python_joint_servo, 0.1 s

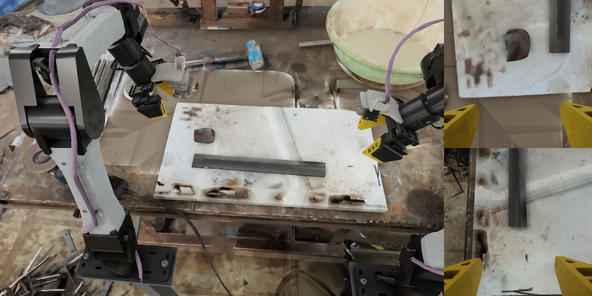R joints -4 88 67 -71 -37 -94, 260 -210 153, 2 61 -79, 100 -1 1, 65. L joints 2 108 95 -78 20 94, 351 247 150, -1 -34 -94, -100 2 0, 73. Camera -163 18 703, 57 11 -82, 10 -99 -7
right.servo_j([-0.076, 1.538, 1.162, -1.235, -0.651, -1.649])
right.gripper.move(0.065)
left.servo_j([0.035, 1.888, 1.651, -1.358, 0.349, 1.635])
left.gripper.move(0.073)

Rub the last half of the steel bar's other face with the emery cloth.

right.servo_j([-0.080, 1.547, 1.161, -1.230, -0.665, -1.650])
right.gripper.move(0.066)
left.servo_j([0.033, 1.884, 1.656, -1.358, 0.345, 1.634])
left.gripper.move(0.074)
